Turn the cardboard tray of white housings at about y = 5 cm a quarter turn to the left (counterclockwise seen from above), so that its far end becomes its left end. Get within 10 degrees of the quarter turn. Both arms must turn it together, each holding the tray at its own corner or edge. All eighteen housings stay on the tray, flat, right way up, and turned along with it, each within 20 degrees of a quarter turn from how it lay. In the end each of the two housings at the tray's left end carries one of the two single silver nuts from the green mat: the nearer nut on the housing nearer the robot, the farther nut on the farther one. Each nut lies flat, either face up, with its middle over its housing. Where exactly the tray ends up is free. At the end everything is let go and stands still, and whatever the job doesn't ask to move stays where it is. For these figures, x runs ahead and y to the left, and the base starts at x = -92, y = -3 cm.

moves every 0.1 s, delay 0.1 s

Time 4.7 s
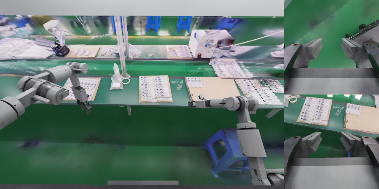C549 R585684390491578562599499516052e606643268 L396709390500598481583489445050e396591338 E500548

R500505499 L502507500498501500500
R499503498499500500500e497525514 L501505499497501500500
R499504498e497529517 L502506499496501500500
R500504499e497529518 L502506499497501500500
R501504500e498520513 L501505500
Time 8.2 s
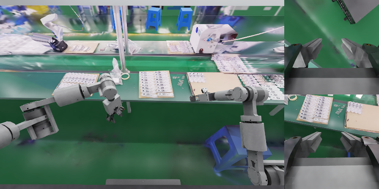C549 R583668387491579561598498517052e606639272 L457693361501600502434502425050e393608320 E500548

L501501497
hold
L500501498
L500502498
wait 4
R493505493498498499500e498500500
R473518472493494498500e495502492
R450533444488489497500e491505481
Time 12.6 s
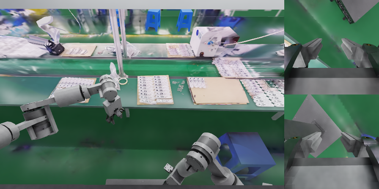C549 R533697280493600503570503572052e593643239 L460696364499600501431501428050e395610326 E500548

B520495500
B520495500
B520495500
B520495500
B521495500
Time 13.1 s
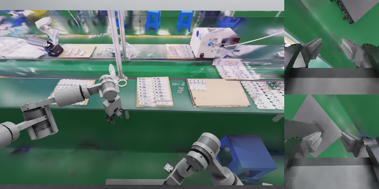C549 R534694281493600503569503572052e595640242 L459693364499600501432501427050e395607326 E500548

B521494500
B521494500
B521494500
B520495500
B520495500
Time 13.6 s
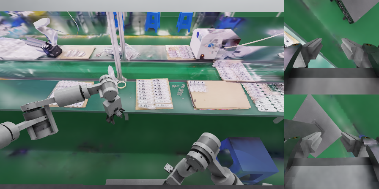C549 R529699283493600503569503573052e591645243 L455698366499600501432501427050e391612327 E500548

B520495500
B520495500
B521495500
B521495500
B521495500
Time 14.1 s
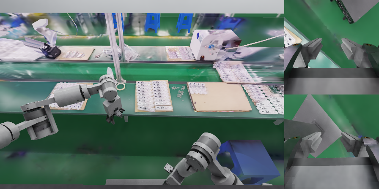C549 R531697282493600503569503572052e592644242 L457697366499600501431501428050e393611328 E500548

B521495500
B520494500
B520494500
B520494500
B520495500
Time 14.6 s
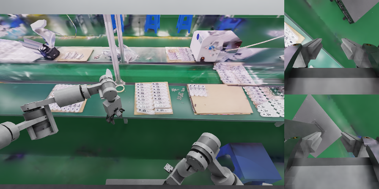C549 R534699281493600503569503573052e595646242 L460699364499600501432501427050e396613326 E500548

B521495500
B521495500
B521495500
B521495500
B520495500
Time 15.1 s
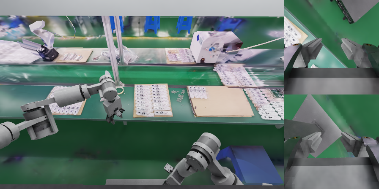C549 R528698280493600503570503571052e589645239 L455698364499600501430501428050e391612326 E500548

B520495500
B520495500
B520495500
B521494500
B521494500
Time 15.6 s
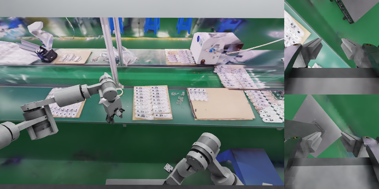C549 R534695277493600503568503573052e595641237 L459694359499600501432501427050e395608321 E500548

B521494500
B521495500
B520495500
B520495500
B520495500
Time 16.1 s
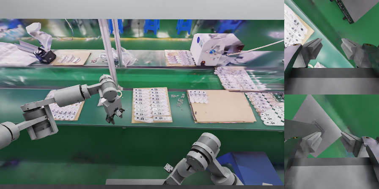C549 R532695280493600503569503572052e593641240 L458694364499600501431501427050e394608326 E500548

B520495500
B521495500
B521495500
B521494500
B521494500
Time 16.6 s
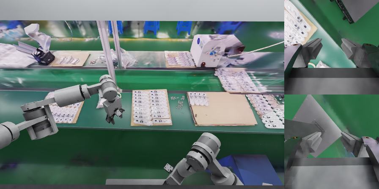C549 R533695280493600503569503573052e594642240 L459695363499600501432501427050e395609324 E500548

B520494500
B520495500
B520495500
B520495500
B521495500
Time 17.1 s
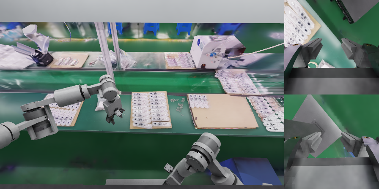C548 R534695280493600503569503572052e595641240 L460694363499600501431501427050e395608325 E500548

B521495500
B521495500
B521495500
B520495500
B520495500
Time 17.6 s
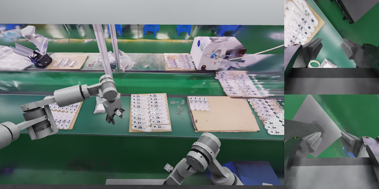C549 R532695282492600503568503573052e594641243 L457694364499600501433501426050e393608325 E500548

B520494500
B520494500
B521494500
B521495500
B521495500
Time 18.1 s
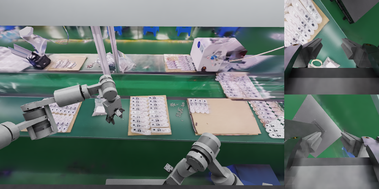C549 R529694282493600503569503572052e590641241 L455694365499600501431501428050e391608327 E500548

B521495500
B520495500
B520495500
B520495500
B520495500
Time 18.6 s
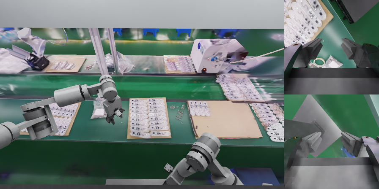C549 R526695280493600503569503572052e587642240 L452695364499600501431501427050e388609325 E500548

B521495500
B521494500
B521494500
B521494500
B520495500
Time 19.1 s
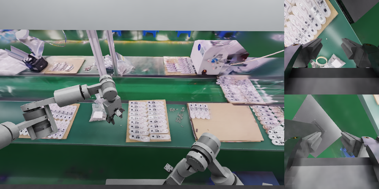C548 R530691283493600503570503572052e590638243 L456691367499600501431501428050e392605329 E500548

B520495500
B520495500
B520495500
B521495500
B521495500
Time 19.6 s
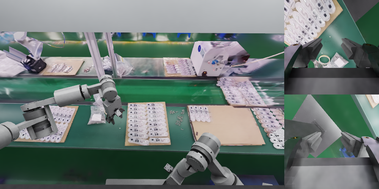C548 R531691279493600503569503572052e592638239 L457691363499600501431501428050e393605325 E500548

B521495500
B521495500
B520494500
B520494500
B520494500
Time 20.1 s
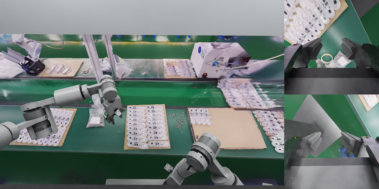C548 R532694281493600503569503573052e593640241 L457693363499600501432501427050e393607325 E500548

B520495500
B521495500
B521495500
B521495500
B521495500
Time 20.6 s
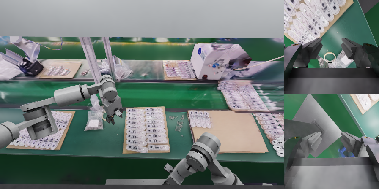C549 R533694279493600503570503572052e593641238 L459694363499600501431501428050e395608325 E500548

B520495500
B520495500
B520495500
B520495500
B520494500
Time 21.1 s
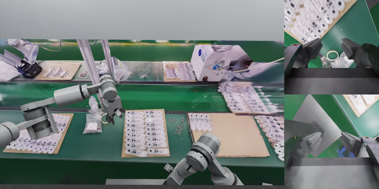C549 R532696281493600503569503572052e593643241 L459695365499600501431501428050e394609327 E500548

B521494500
B521494500
B521495500
B521495500
B520495500
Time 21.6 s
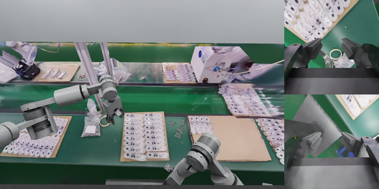C549 R537696281493600503568503573052e599642242 L462695364499600501432501427050e399609325 E500548

B520495500
B520495500
B520495500
B521495500
B521495500
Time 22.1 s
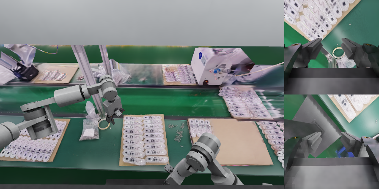C549 R531697278493600503569503572052e592644238 L457697362499600501431501428050e393611324 E500548

B521494500
B521494500
B520494500
B520495500
B520495500
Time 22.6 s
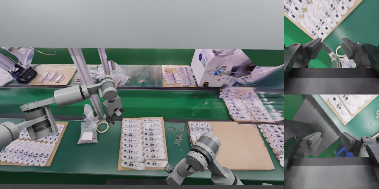C549 R536696284493600503569503572052e597643244 L462696367499600501432501427050e397610328 E500548

B520495500
B521495500
B521495500
B521495500
B521495500
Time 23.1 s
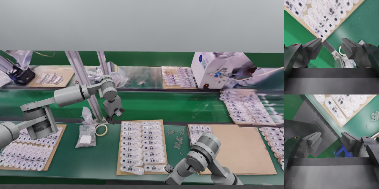C548 R532694284493600503569503573052e594641244 L458694367499600501432501427050e394608328 E500548

B520494500
B520494500
B520494500
B520495500
B521495500
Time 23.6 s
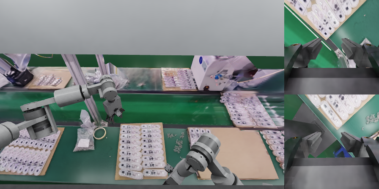C550 R536699283492600503568503573052e597646244 L460699365499600501432501426050e397613326 E500548

B521495500
B521495500
B521495500
B520495500
B515496500
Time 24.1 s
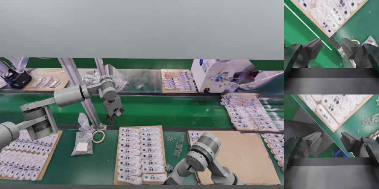C549 R534695283493600503568503573052e596641243 L459694365499600501432501427050e395608326 E500548

B510497500
B506497500
hold
hold
hold
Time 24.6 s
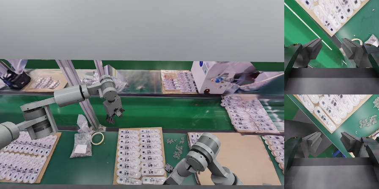C549 R532694280493600503568503573052e594641240 L457694362499600501432501427050e393608324 E500548

hold
R500508500e501500499
R500529499499501498500e505501496
R502551496498501496500e509501494
R505562492498500496500e511501492
R509559489499500496500e512501492
R509540490499500497500e508501495
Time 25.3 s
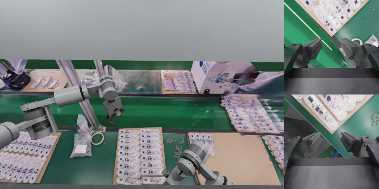C549 R532712278496600501569502572052e597641238 L457694362499600501432501427050e393608324 E500548

R504516496e503500498
R500503500
hold
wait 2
L501508501e501502498
L502530501499500499500e505507494
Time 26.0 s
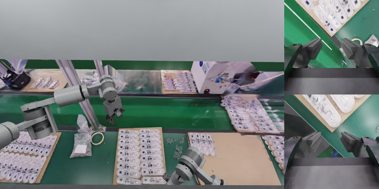C549 R535722276499600500569501572052e599641237 L457694363499600501432501427050e394608323 E500548

L501552502e510513488
L496562501e513515485
L493557500e513514486
L494538500501501501500e509509490
L498515500e504504496
